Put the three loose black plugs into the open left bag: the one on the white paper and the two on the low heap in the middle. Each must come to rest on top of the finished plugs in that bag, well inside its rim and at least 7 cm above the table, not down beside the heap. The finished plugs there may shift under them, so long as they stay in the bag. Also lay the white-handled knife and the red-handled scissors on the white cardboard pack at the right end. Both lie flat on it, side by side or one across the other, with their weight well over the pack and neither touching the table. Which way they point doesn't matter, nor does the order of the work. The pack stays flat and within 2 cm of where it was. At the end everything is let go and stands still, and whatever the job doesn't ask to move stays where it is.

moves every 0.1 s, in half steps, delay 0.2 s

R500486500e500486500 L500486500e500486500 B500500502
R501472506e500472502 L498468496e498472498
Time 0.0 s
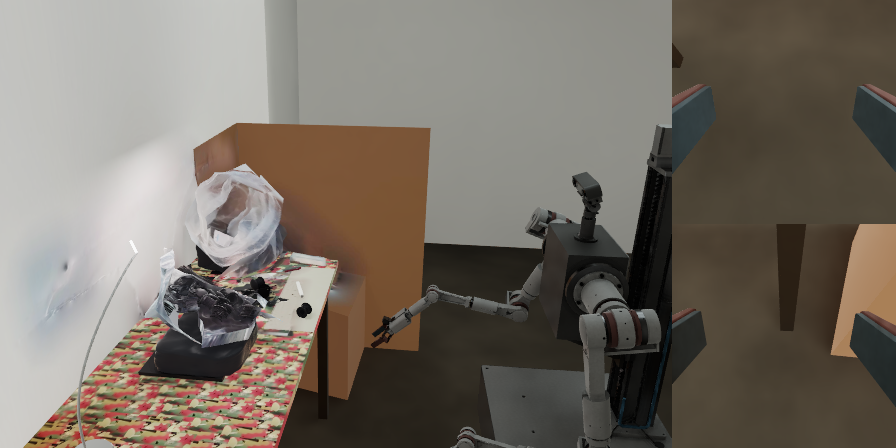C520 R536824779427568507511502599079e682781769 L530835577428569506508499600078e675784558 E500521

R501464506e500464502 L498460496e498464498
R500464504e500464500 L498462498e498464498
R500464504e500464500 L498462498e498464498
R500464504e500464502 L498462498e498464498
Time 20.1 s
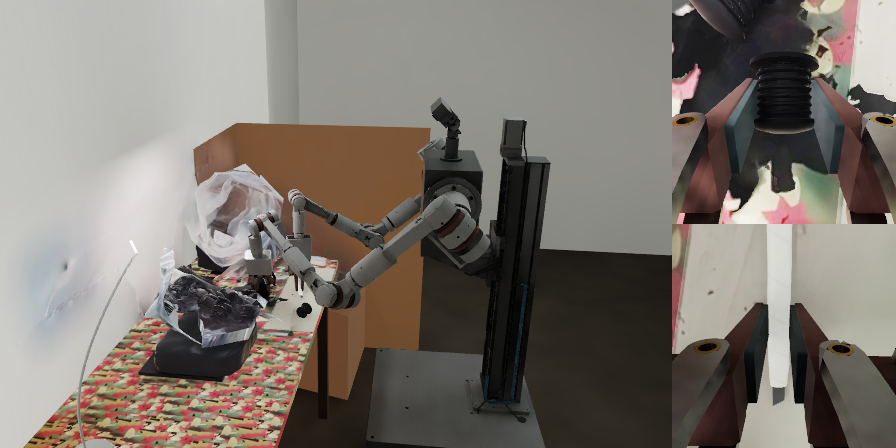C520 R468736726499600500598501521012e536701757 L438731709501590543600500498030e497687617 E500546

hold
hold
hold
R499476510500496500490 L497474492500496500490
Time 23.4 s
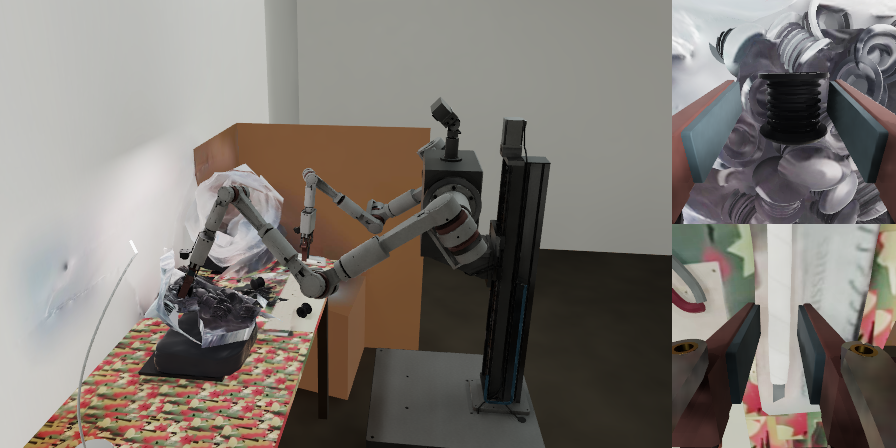C520 R470733787491600497523505597023e539705814 L390693632457590497493500600053e487671602 E500546

R474446471502472498511 L545450519500504500509
R456450451503452496500 L577462537500508498509
R451462444503446496500 L595492549500512496506
R451474444505444495500 L604514558500516496500
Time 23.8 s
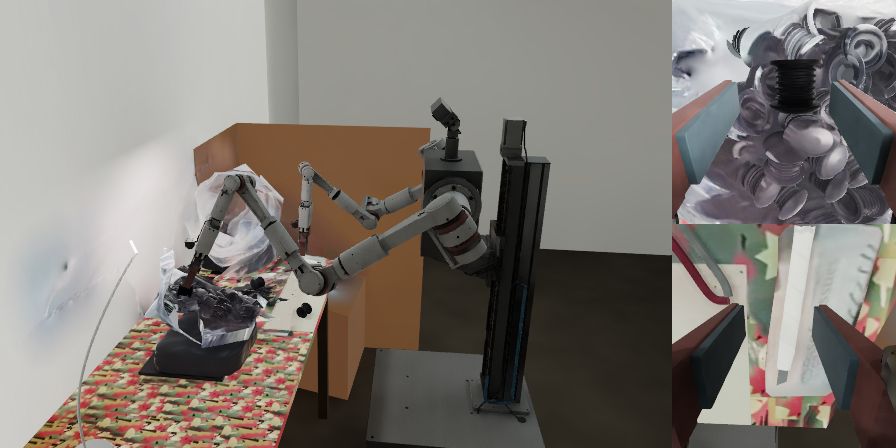C520 R467725783493600497507503600041e533699813 L397684632457590497494500600057e487671603 E500546

R451494444505448495500 L604530558500518496500
R449508442503452496500e461466442 L604536558500520496500
R469524463502470496500e484492454 L604540558499520494500
R492534481500488498500 L602542558499520494500
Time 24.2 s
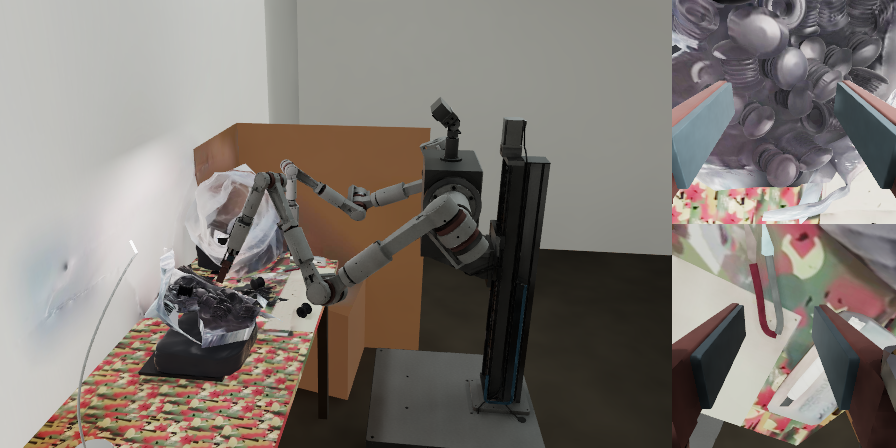C520 R456721771498600499465500594041e522689806 L419687644460592501506501600060e492681608 E500546

R498522496 L599546556499520494500
R500504498 L601548556499522494500
L600550559499522494500
Re504508481 L600552559499520494500
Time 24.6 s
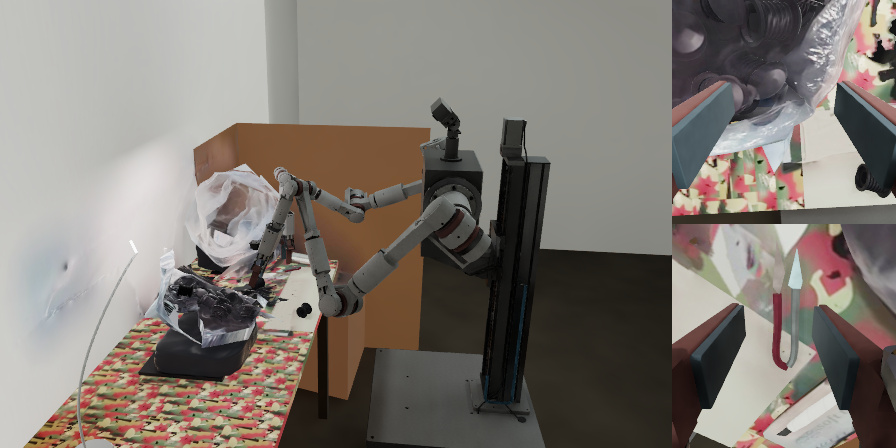C520 R453726766499600499455501589041e520689800 L442696656465593506522502598060e501693613 E500546

Re504510479 L599554557497518494500
L595558555499518494500
L585564552499516494500e544540499
L576570549499512494500e541538491
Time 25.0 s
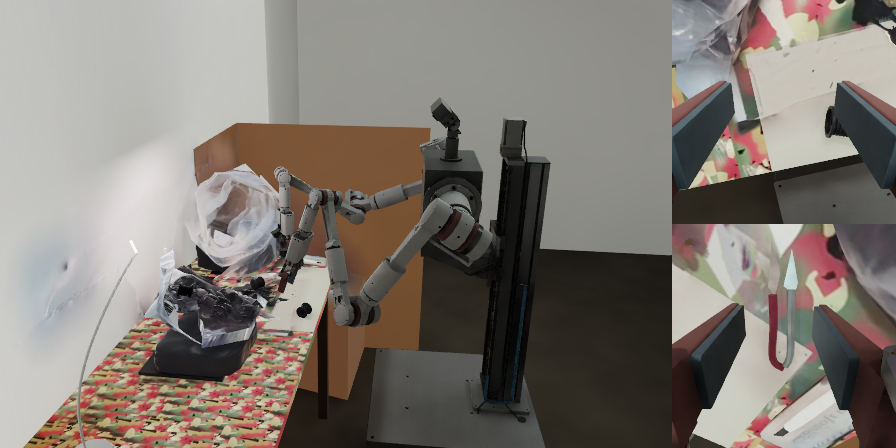C520 R453726766499600499455500589041e521690799 L463708668470595510536502593060e511703618 E500546

L546558531498508498500
Re504508481 L520546518
Re504508481 L509524507
L504506500
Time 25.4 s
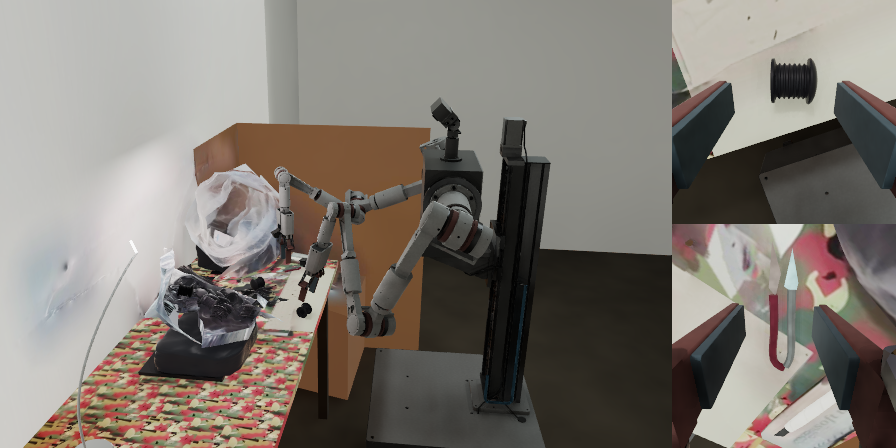C520 R453726767499600500456500590041e521690798 L476721678473595512543501590060e519711618 E500546

hold
hold
hold
hold
hold
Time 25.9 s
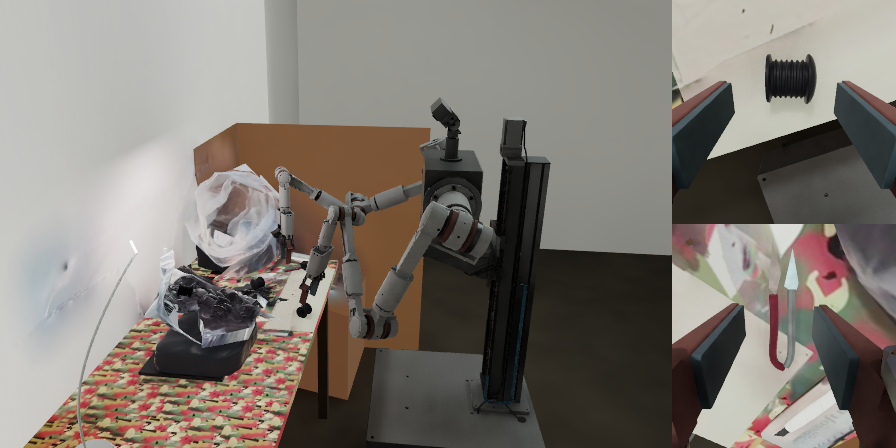C520 R453726766499600499456500590041e521691796 L477723678473596512543501590060e520712617 E500546

hold
hold
R509516507 L497520506502502498500
R518532514 L493540513502504498500
R520540512502500498500 L491548509
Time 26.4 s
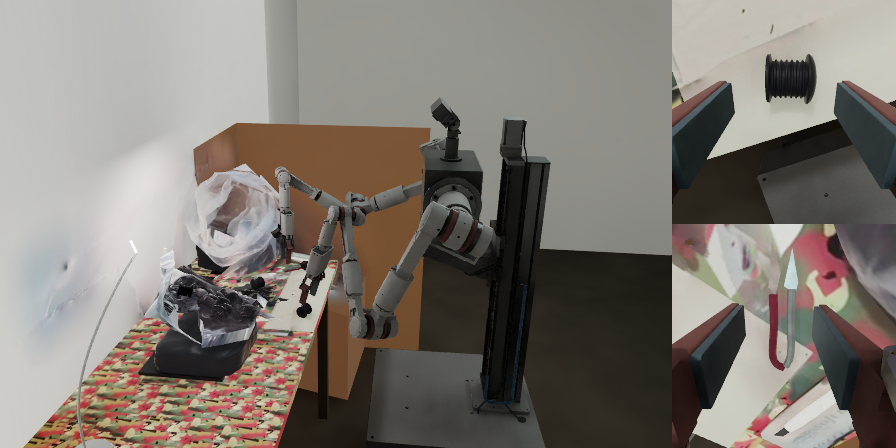C520 R453727766499600499455500589041e522692796 L477723679473596513543500590060e521712617 E500546

R515540510 L489548507
R509530505 L492536503
R504522502e513516488 L494524501
R500512502500500500460e508510485 L496512500500500500460
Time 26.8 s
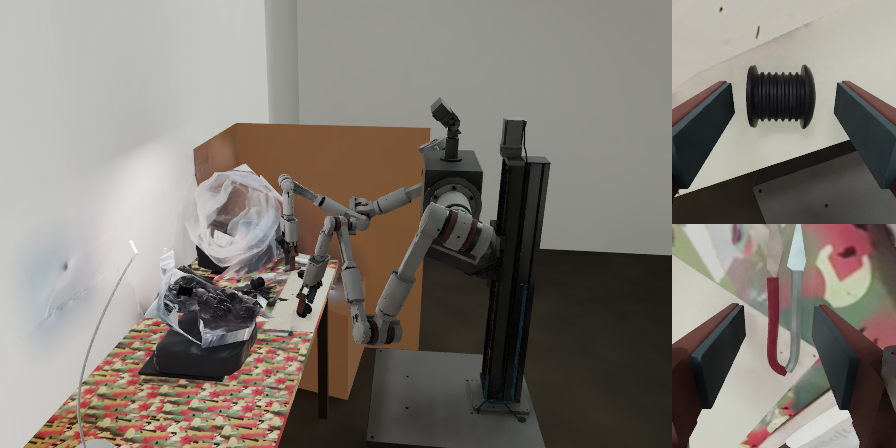C520 R457735768500600499455501589041e526697797 L474733681474596513544499590060e523714613 E500546

R500504498500500500460 L500504500500500500460
R500500498500500500472 L500500500500500500460e509504505
R500500500500500500479 L500500500500500500468e509504505
R500500500500500500479 L502502500500502500468
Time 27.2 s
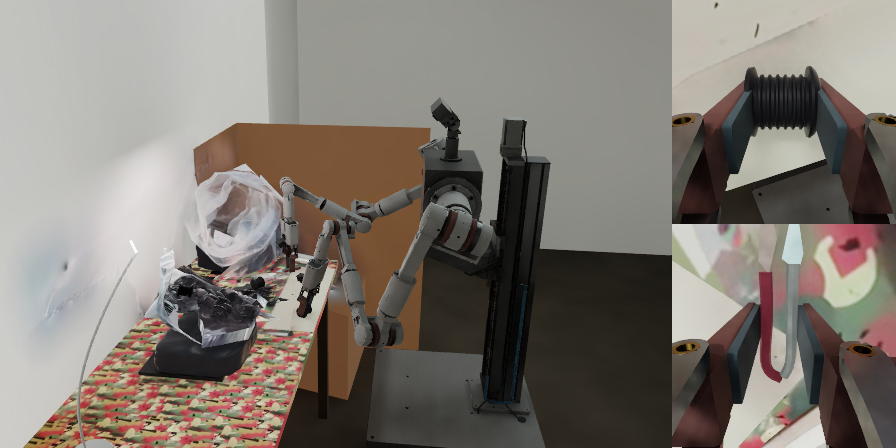C520 R457737769500600500455500589022e527698796 L474735681474596513544500590032e524715612 E500546

R500498500500500500479 L502500500500500500468
hold
hold
hold
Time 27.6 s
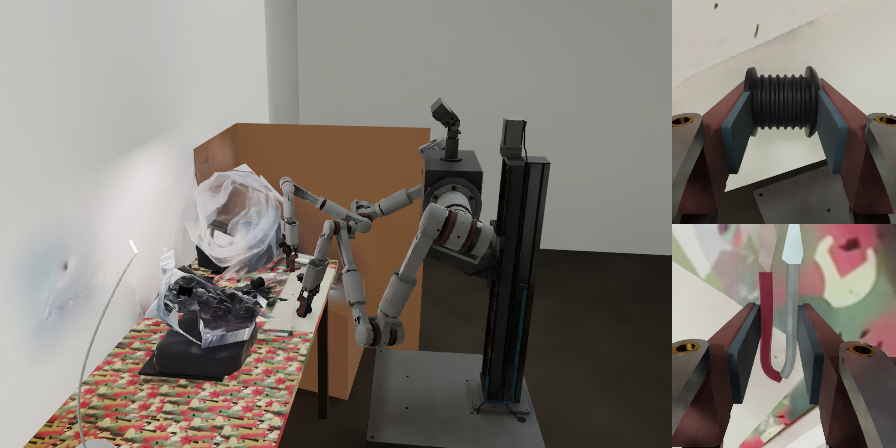C520 R457737769500600500455500589022e527698796 L474735681474596513544500590032e525715613 E500546

hold
R502476504500504500490 L494476497
R507454507500508502490 L487452493500498500490
R524448531505526505490 L456430485500488500490
R541452556507544505490 L429418478502482500490
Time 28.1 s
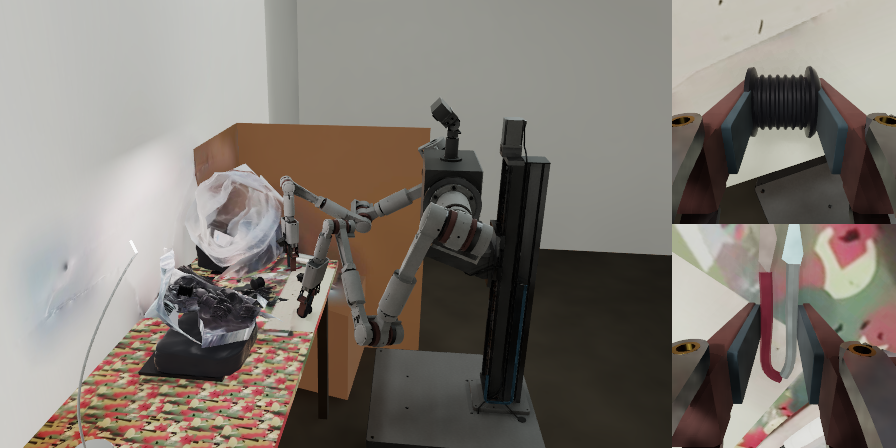C520 R458734769501600500457500590022e527698797 L473733680474596512544500590032e523714614 E500546

R546468565507550507490 L411418476502478502490
R550484567507552509490 L402424471500472502490
R552502564507550507490e544538513 L400428469500470502490e430428504
R552514564507546505490e546538513 L400430469500468502490e431422498
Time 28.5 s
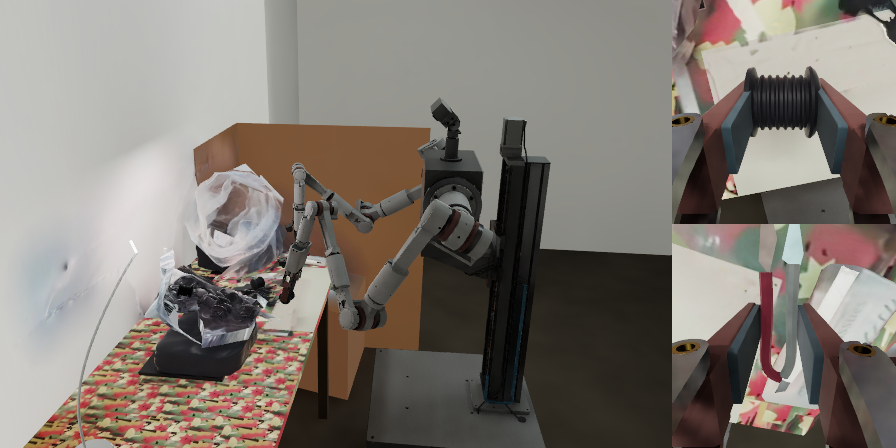C520 R467725782495600507494493600022e531701800 L455715673473596508527500596032e510702619 E500546

R535528542504532504490 L396432468500468502490
R519536524502520504490 L395438466500468500490
R511532511500508502490 L394444468500468500490
R504524504 L391448466500470502490
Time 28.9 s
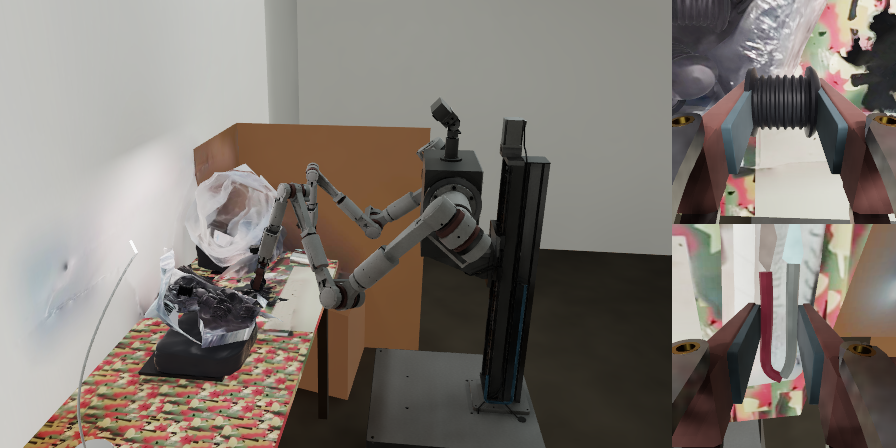C520 R475730792495599512520490597022e539708803 L433702666472596500503501600032e497686620 E500546

R502512502500500500514 L389462465500472502490e452410487
R502504500500502500508 L387476463500472500490e456408487
R500502500500500500505 L411508466498478500490
L441534479498484500490
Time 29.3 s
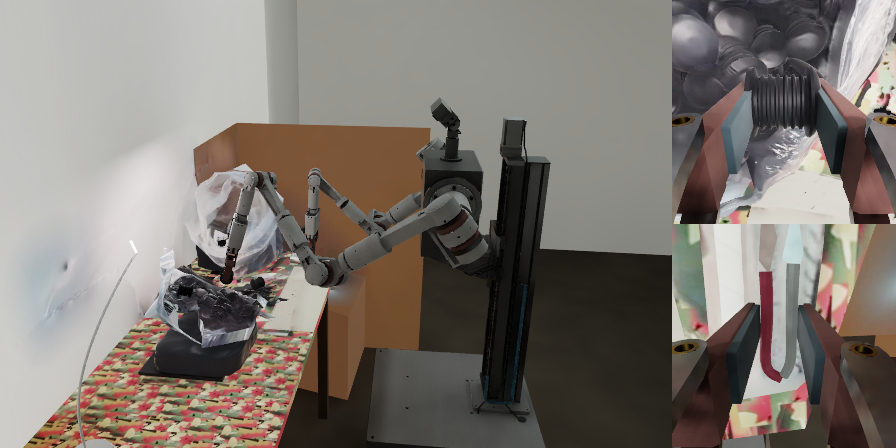C520 R476733792494599511521490597029e542710803 L409695660472596495482500598032e489670620 E500546

L470538487500492500490
L487528495500496500490
L494524499
L498524498
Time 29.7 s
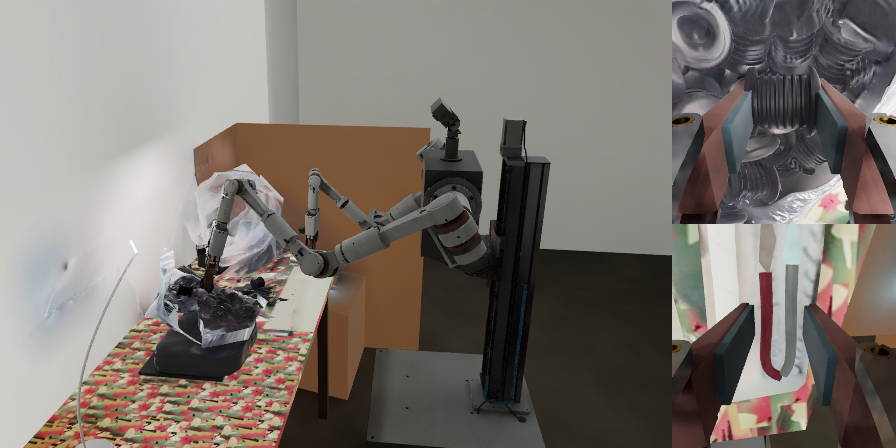C520 R476734792494599511521490597029e542710803 L400701657472596493474500597032e487665620 E500546

L498514500500500500522
L500504500500500500522e497496488
L500498500500500500519e494494487
L498498496498500500505
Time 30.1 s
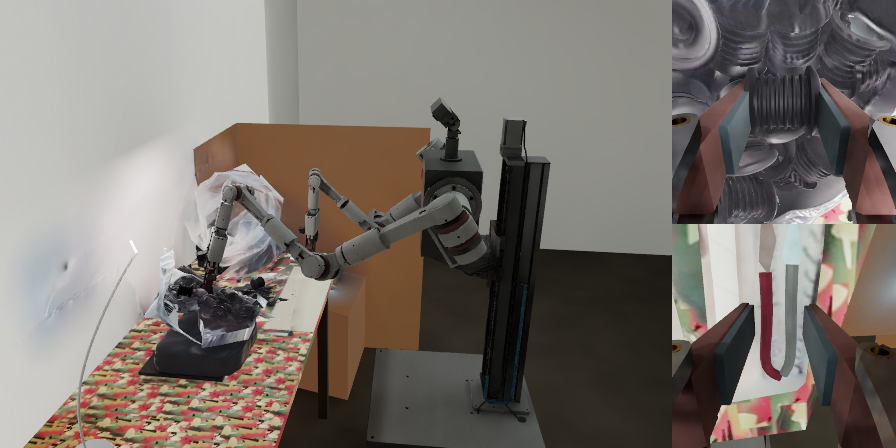C520 R476734792494599511521490597029e542710803 L400706658473596493474500596048e487666620 E500546

hold
hold
hold
hold
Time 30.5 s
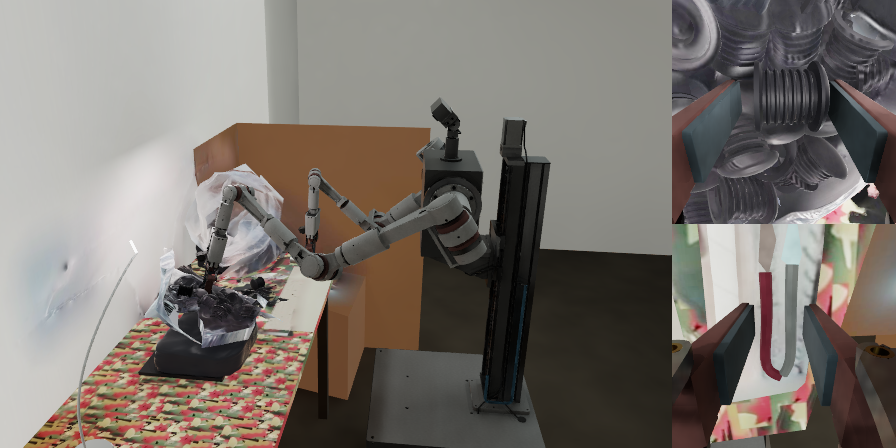C520 R476734792494599511521490597029e542710803 L400705657473596492473500596052e487665619 E500546

R502474498 L504474502
R504450496498500502500 L508450503
R517430488494500519500 L525456537502510504509
R534418482490500531500 L544470567502520504509
R533440486493500523500 L557498588500528504506
R527462491496500515500 L560516600501536508500
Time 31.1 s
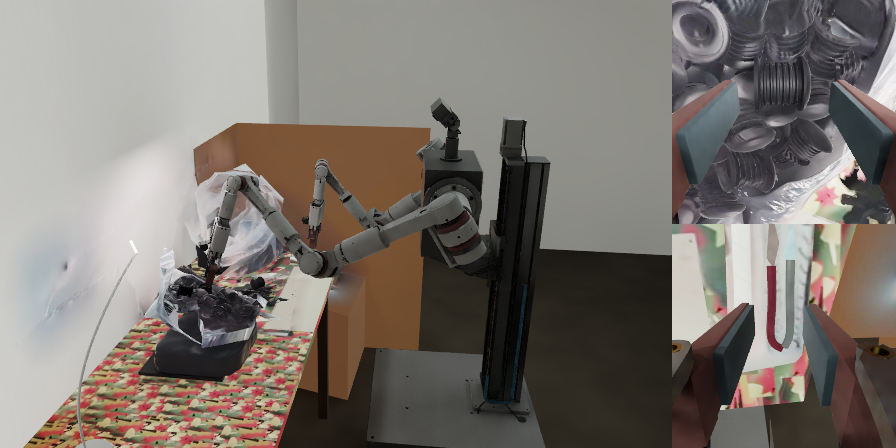C520 R478722790485598508521495598029e541709803 L403697660471595494477499597057e487665620 E500546

R513482494499498508500 L562526602501542508500
R502496500 L560530600501544508500e514534500
L558532600501546508500e511528495
L557534596501546508500
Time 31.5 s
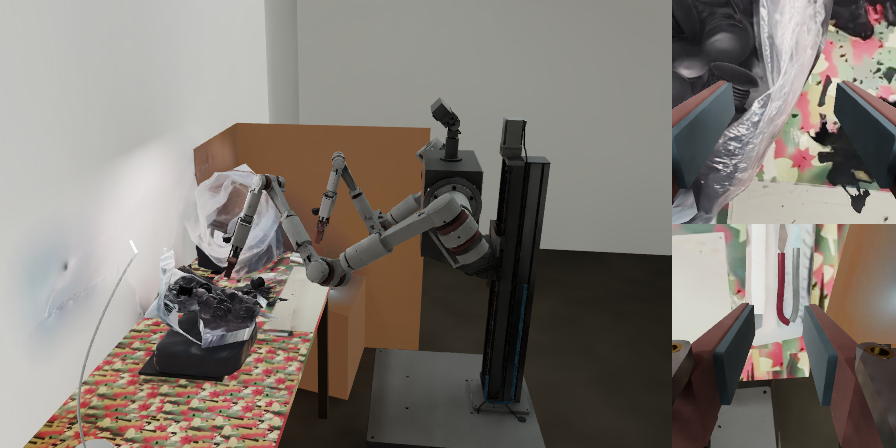C520 R483715789476597506521500598029e543711803 L416700682465594504506498600060e491673624 E500546

L556540598501542506500
L556544598501540506500
L547548591501536506500e511516509
L536556582501530506500e509510511
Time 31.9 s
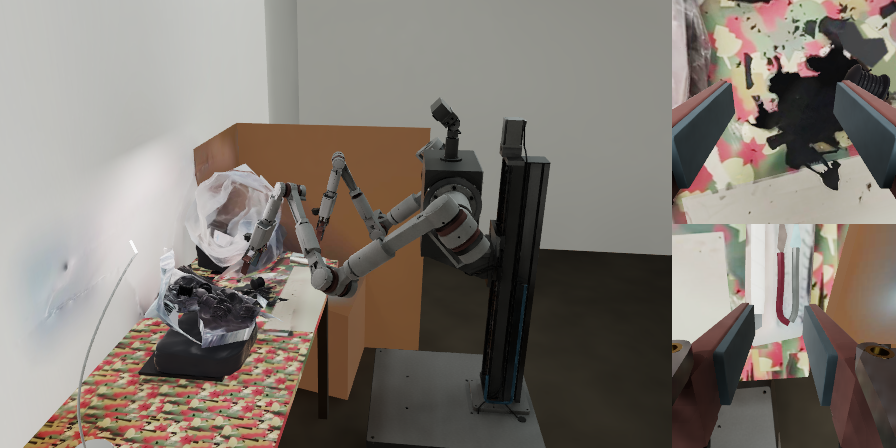C520 R483715789476597506521500598029e543711803 L428708704463591517539499592060e494679625 E500546

L514548553498516504500
L501542528
L499520512
L502506502
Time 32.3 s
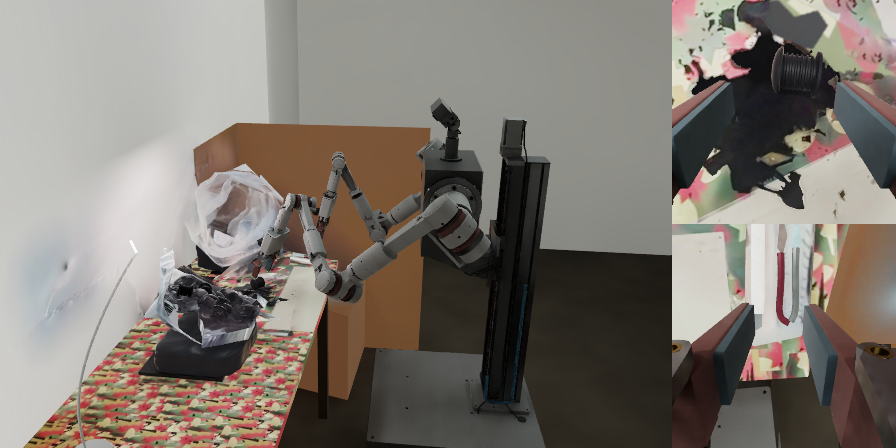C520 R483715789476597506521500598029e543711803 L434719720463590524555500584060e497682627 E500546

hold
hold
L496506504500512500500
L493514509500522498500
L489520509500528498500
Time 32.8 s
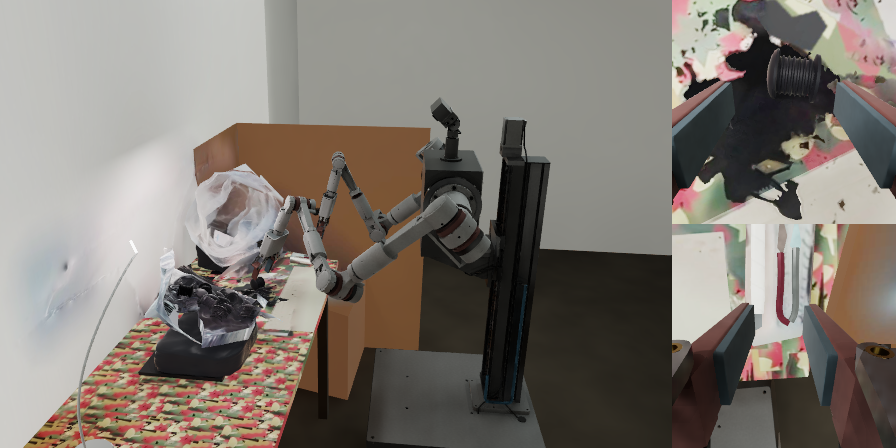C520 R483715789476597506521500598029e543711803 L434720721464590525557500582060e497682628 E500546

L487524512502532500500
L485532510500516500500
L485538510
L489530511
